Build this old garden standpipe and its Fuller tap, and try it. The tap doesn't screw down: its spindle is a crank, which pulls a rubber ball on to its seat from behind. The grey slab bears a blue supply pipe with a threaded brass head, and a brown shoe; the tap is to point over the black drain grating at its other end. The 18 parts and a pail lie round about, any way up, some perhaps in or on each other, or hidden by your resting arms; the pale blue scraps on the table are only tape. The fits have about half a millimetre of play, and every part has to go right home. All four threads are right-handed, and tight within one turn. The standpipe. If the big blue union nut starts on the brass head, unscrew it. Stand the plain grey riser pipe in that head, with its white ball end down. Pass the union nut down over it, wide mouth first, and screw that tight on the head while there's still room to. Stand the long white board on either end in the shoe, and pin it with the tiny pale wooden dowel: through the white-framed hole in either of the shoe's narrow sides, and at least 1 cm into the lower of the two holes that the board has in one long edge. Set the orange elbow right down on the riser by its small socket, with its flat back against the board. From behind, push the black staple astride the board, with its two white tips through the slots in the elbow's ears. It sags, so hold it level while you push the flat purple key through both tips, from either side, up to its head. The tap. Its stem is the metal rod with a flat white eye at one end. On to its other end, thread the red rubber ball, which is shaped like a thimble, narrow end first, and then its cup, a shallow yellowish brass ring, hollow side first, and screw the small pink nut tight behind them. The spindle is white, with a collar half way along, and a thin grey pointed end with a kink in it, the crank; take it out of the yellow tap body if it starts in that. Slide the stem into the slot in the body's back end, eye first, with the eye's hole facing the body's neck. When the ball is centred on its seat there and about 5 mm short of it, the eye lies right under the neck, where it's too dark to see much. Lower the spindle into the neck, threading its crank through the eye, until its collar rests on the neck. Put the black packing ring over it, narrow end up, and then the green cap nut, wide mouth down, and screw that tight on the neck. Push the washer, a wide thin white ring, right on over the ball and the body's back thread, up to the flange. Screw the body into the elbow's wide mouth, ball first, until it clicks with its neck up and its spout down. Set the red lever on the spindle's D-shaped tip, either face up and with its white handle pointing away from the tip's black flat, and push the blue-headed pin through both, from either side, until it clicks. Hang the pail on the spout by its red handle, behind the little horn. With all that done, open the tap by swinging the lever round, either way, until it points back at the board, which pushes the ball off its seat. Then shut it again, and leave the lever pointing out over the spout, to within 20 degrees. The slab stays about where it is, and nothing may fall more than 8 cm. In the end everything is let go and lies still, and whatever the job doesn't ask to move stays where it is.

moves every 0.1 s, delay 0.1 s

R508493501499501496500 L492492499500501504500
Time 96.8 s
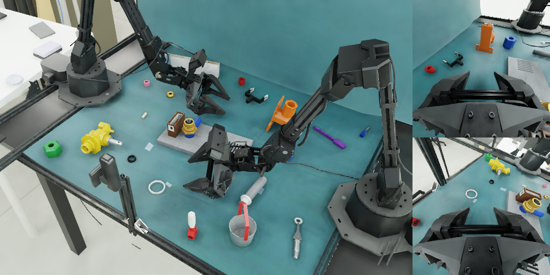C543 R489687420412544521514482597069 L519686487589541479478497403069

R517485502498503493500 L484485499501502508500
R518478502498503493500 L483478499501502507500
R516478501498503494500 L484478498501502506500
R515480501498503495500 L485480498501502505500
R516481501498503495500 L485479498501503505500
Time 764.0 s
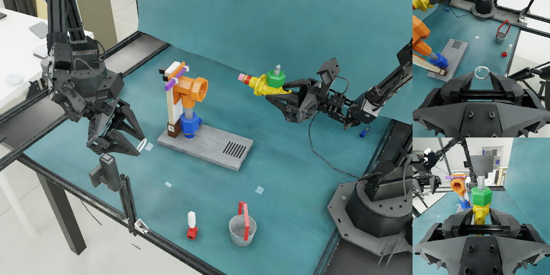C543 R546651458413503550550504586040 L464661417578560483481498402042

R501485485502498503490 L498476502498502484500
R494485479503497503490 L498475503498502483500
R486486472502496504490 L496474502497502482500
R485489475502495504490 L498479502498501486500
R480492478502495503490 L498480501498502486500
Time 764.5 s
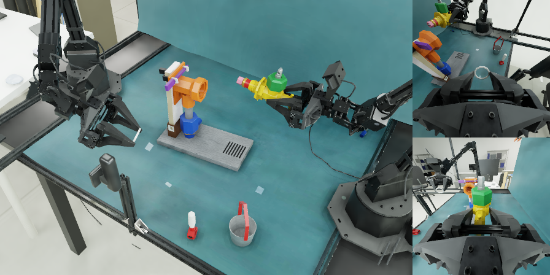C543 R543647447410500544544503590040 L462653418589542480478499402042

R475495481501496503490 L499479502498502486500
R468496477502495504490 L498476502498501484500
R477497484501497503490 L499481501498501488500
R477500488500498503490 L505486499498501491500
R473501488501498503490 L511488498498501491500
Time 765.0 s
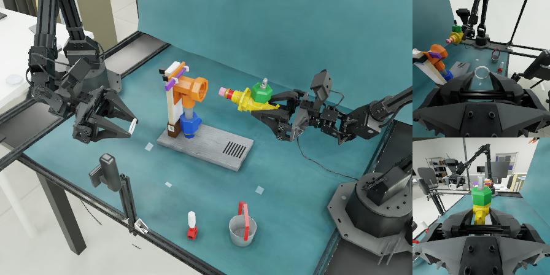C543 R532647438408498538538503592040 L461647418594526476476500403042

R478499490501497503490 L511490499499500493500
R480496493501497504490 L509495501500499496500
R482494498502499504490 L506498501
R477493494502498504490 L504498501
R475493491502497504490 L504498501
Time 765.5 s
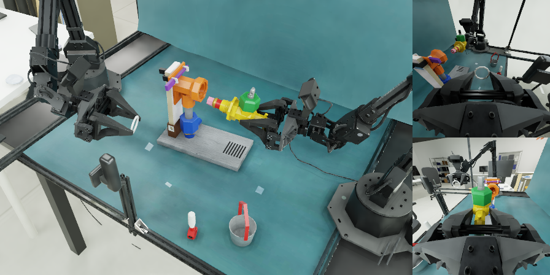C543 R524650432406498534534503594040 L463645418594522475475499403042

R473493491502497505490 L504498501
R472494491503497505490 L504498501
R472494490503497505490 L504498501
R473494490502496505490 L504498501
R474493491502497505490 L503499501
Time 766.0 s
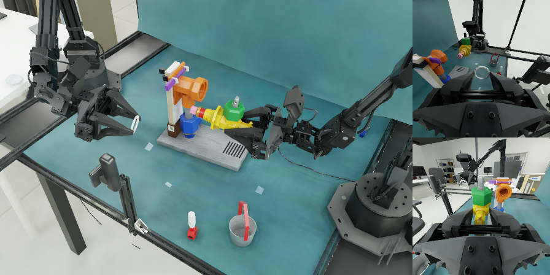C543 R514651425404496528528502596040 L463645418595522476475500403042

R475493492502497505490
R474493490502497505490
R474493490502497505490
R473494488503497505490
R471493487503497505490
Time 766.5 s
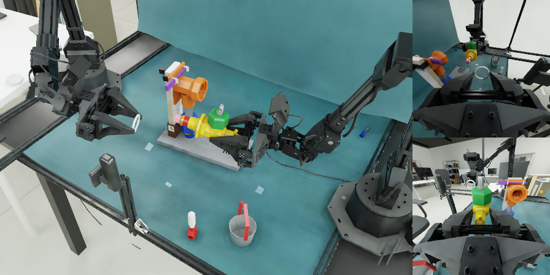C543 R505652420403494523523502597040 L463645418595521476476500403042

R472493488502497505490
R475493490502497505490
R481493494502498505490
R484492496502499505490
R485491497501499505490
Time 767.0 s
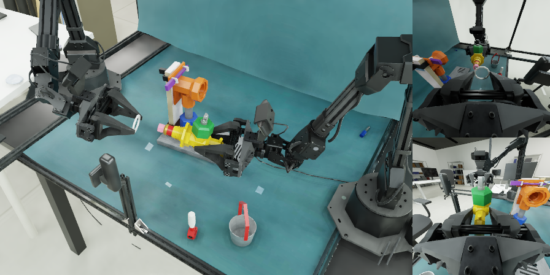C543 R497653415402492518518501598040 L464645418595521476476500403042

R486491497501499504490
R486491497502499504490
R487492497502499504490
R487492497501499504490
R487492497501499504490
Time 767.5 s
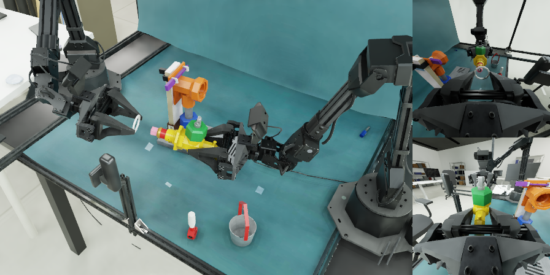C543 R494653413402492516516501599040 L464645418595521476476500403042

R489491499501499504490
R492492500501500504490
R494491501501500504490
R494491502501500504490
R494490502501500504490
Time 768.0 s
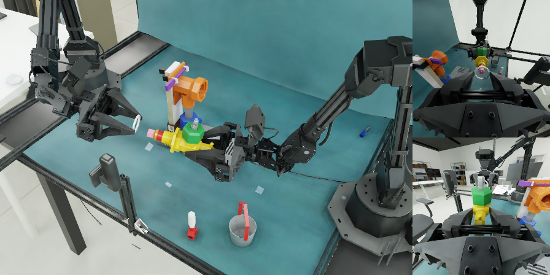C543 R493654412402492516516501599040 L464645418595521476476500403042

R494490502501500504490
R494489502502501505490
R494489502502501505490
R494490502501500504490
R495490501501500504490
R495490502501500504490
R494489502501500504490
R494489502501500504490
R494489502501500504490
R495488503501501505490
R495489503501501505490
R494488502501500505490
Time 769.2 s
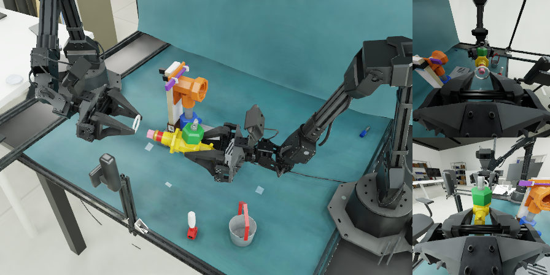C543 R493654412402492516516500599040 L464645418595521476476500403042

R494489502501500504490
R495490502501500504490
R495489502501500504490
R495489502501500504490
R495489502501500504490
R495489503501501504490
R495489503501501504490
R495489503501501505490
R495489502501500505490
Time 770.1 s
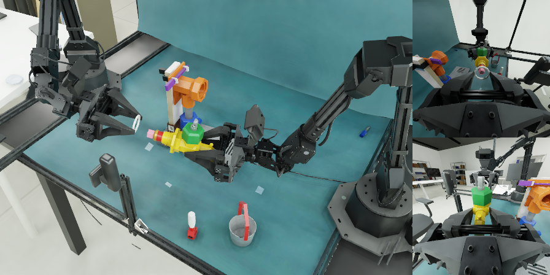C543 R493654412402492516516500599040 L464645418595521476476500403042

R495489501501500504490
R495489502501500504490
R495490502501500504490
R495489502501500504490
R495489502501500504490
R495489502501500504490
R495489503501501504490
R495489503501501504490
R495489503501501505490
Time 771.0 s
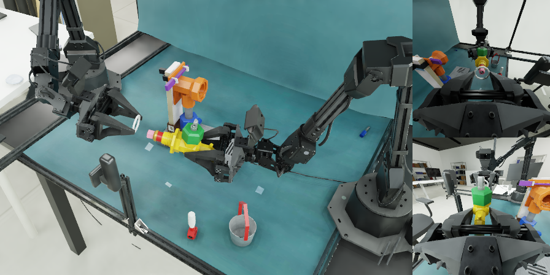C543 R493654412402492516516500599040 L464645418595521476476500403042

R495489502501500505490
R495488501501500505490
R495489501501500504490
R495489502501500504490
R497495501501500502490 L501505499500500499500
R500499501500500500490 L503509499499500498500
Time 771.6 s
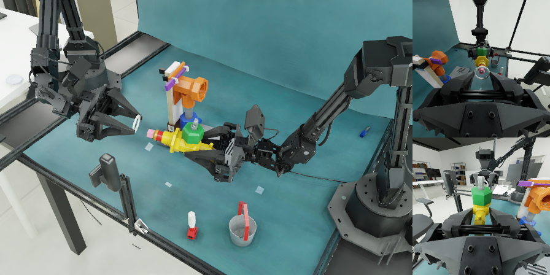C543 R493654412402492516516500599040 L464645418595521476476500403042

L503509500
R500497501 L505509502
R499494502 L506508502501500498500
R498493502501500503490 L507508501
R498493502501500503490 L508507501
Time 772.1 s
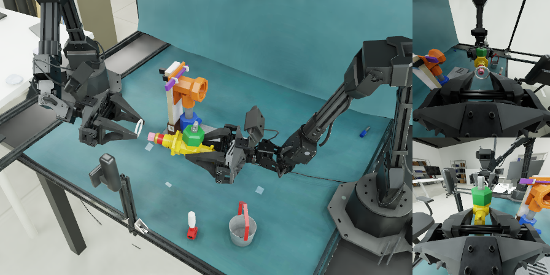C543 R493656411401494515515500599040 L465648417595517475475499403042

R498493503501501503490 L508506500
R499492503500501503490 L508504501
R498493503500501503490 L505503501
R498492503501501503490 L502501501
R498492503501501503490
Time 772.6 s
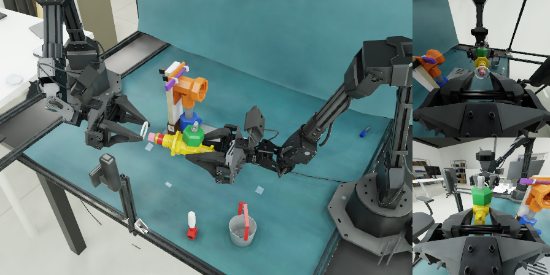C543 R493656411401494515515500599040 L468649417595517476475500403042

R498492502501500503490
R498492502500500503490
R498492503500501503490
R498492503501501503490
R498492503501501503490
R498492502501500504490
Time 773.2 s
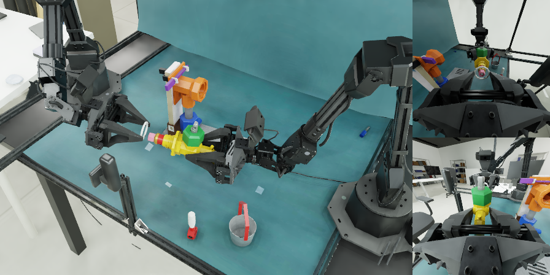C543 R493656411401494515515500599040 L468649417595517476475500403042

R498492502500500504490
R498492503500501503490
R498492503500501503490
R498493503501501503490
R498492502501500503490
R498492502501500503490
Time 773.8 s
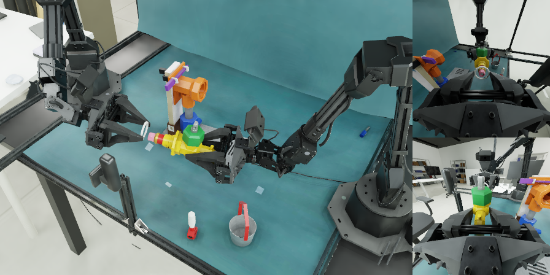C543 R493656411401494515515500599040 L468649417595517476475500403042

R498492503500501503490
R498492503501501503490
R498492503501501503490
R498492502501500503490
R498492502500500503490
R498492503501501503490
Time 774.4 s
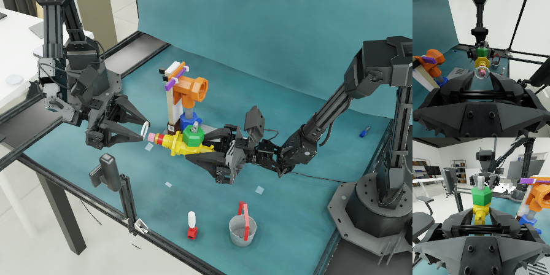C543 R493656411401494515515500599040 L468649417595517476475500403042

R498491503501501504490
R498492503500501504490
R498492502500500503490
R498492502501500503490
R498492503501501503490
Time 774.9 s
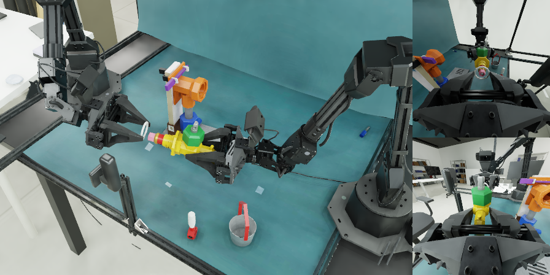C543 R493656411401494515515500599040 L468649417595517476475500403042

R498492503501501503490
R498492503500501503490
R498492503500501503490
R498492502501500504490
R498491502501500504490
R498491502501500504490
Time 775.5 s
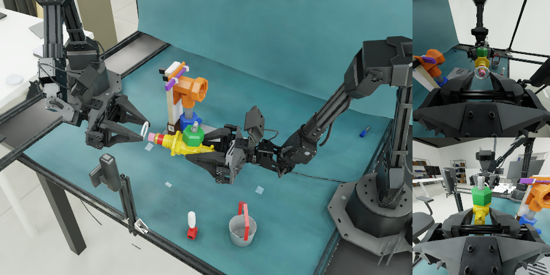C543 R493656411401494515515500599040 L468649417595518476475500403042

R498493503501501503490
R498493503500501503490
R498493503500501503490
R498493503501501503490
R498493502501500503490
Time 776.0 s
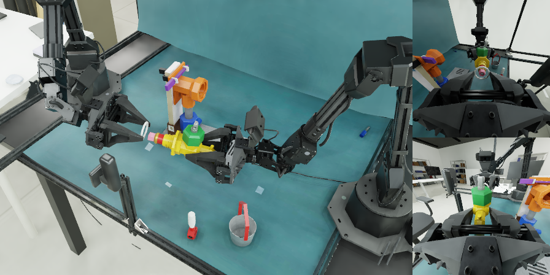C543 R493656411401494515515500599040 L468649417595518476475500403042

R498493502 L500504499
R498493503500501503490 L500506498500500498500
R498493503500501503490 L500508498
R498493503501501503490 L501506498
R498493502501500503490 L503505497500500498500
R498493502 L503503498
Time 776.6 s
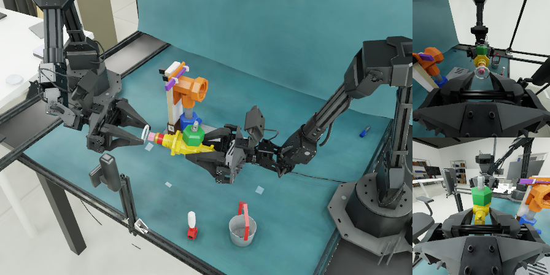C543 R493656411401494515515500599040 L468652416596516476476501403042

R498493503500501503490 L503501500
R498493503500501503490 L502499500
R498493503501501503490 L502499499
R498493502501500503490 L502499500
R498493502 L501498500
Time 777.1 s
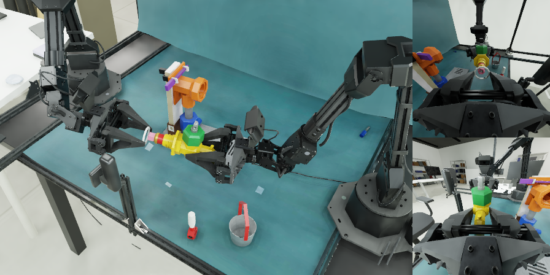C543 R493656411401494515515500599040 L469653416596515476476501403042

R498493503500501503490
R498493503500501503490
R498493503501501503490
R498493502501500503490
R498493502
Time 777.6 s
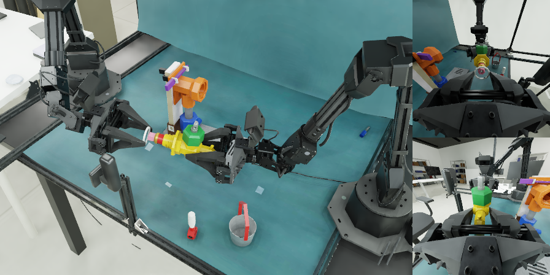C543 R493656411401494515515500599040 L469653417596515476476501403042

R498493503500501503490
R498493503500501503490
R498493503501501503490
R498493502501500503490
R498493502
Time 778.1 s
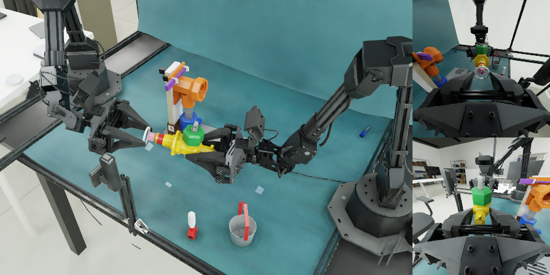C543 R493656411401494515515500599040 L469652416596515476476501403042

R498493503500501503490
R498493504500501503490
R498493503501501503490
R498493503501501503490
R498493503500501503490
R498493502
